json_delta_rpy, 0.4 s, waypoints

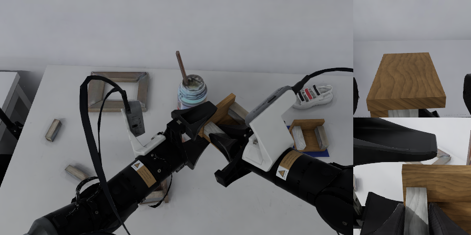R 272 -22 299, 63 64 -44, 71 -70 1, 17. L 294 3 298, 71 -70 2, 0 2 100, 84. Camera -5 38 762, 56 3 -83, 6 -100 0

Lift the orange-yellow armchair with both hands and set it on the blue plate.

{"right": {"position": {"x": -0.9, "y": -0.5, "z": -0.5}, "rotation": {"roll": 0.2, "pitch": 0.3, "yaw": -0.1}, "grip": 0.02}, "left": {"position": {"x": 6.3, "y": -4.4, "z": 6.9}, "rotation": {"roll": -1.2, "pitch": -1.0, "yaw": 0.1}, "grip": 0.49}}
